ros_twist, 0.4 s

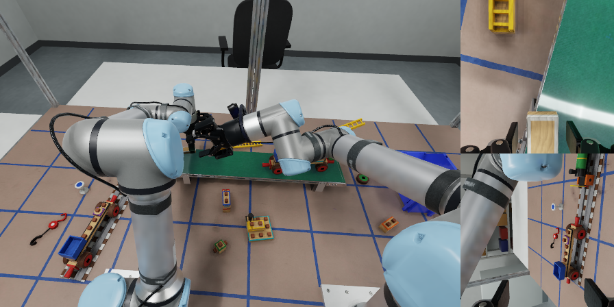R 383 190 374, -8 90 -43, 1 -43 -90, 73. L 645 273 93, -2 0 -100, -97 -26 2, 51. Camera -110 57 897, 67 3 -74, 6 -100 1

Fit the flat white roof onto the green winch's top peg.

right_twist: {linear: {x: 0.000, y: 0.000, z: 0.000}, angular: {x: 0.00, y: 0.00, z: 0.00}}
right_gripper: {position: 0.072}
left_twist: {linear: {x: -0.001, y: 0.000, z: -0.006}, angular: {x: 0.00, y: 0.00, z: 0.00}}
left_gripper: {position: 0.011}
